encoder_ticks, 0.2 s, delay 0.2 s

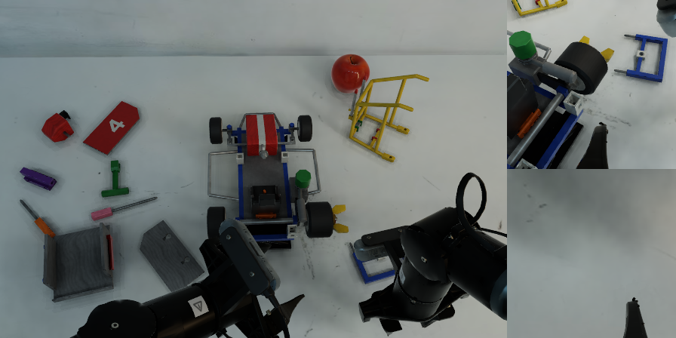R joints 25 96 -57 -1 65 12, 228 -197 61, -16 -10 -98, 20 -98 7, 45. L joints -43 82 -43 80 -9 -71, 264 -10 161, 46 -68 -56, -85 -53 -6, 70. Camera 97 23 684, 53 0 -85, -1 -100 0
2328,3137,1401,2041,2791,2186,45,1556,2984,1563,2961,1940,1246,70

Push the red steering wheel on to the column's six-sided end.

2356,3136,1428,1944,2780,2095,54,1588,2978,1562,3007,1863,1207,65
